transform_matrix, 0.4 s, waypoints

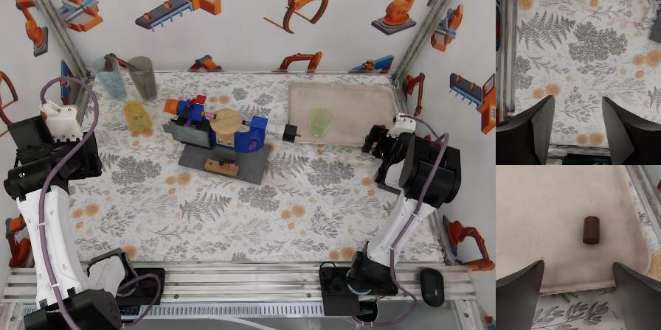R 445 -451 32, 93 -15 -33, -18 -98 -6, 76. L 237 376 234, 71 6 -71, 9 -100 0, 52. Camera -172 7 954, 49 -2 -87, -1 -100 2
right matrix: 0.311 -0.176 0.934 0.445 -0.112 -0.983 -0.148 -0.451 0.944 -0.058 -0.325 0.032; gripper: 0.076
left matrix: 0.703 0.092 0.705 0.237 0.068 -0.996 0.062 0.376 0.708 0.004 -0.706 0.234; gripper: 0.052

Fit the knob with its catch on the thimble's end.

right matrix: 0.253 -0.243 0.936 0.451 -0.077 -0.970 -0.231 -0.464 0.964 -0.014 -0.264 0.045
left matrix: 0.704 0.091 0.704 0.237 0.067 -0.996 0.061 0.376 0.707 0.004 -0.708 0.234
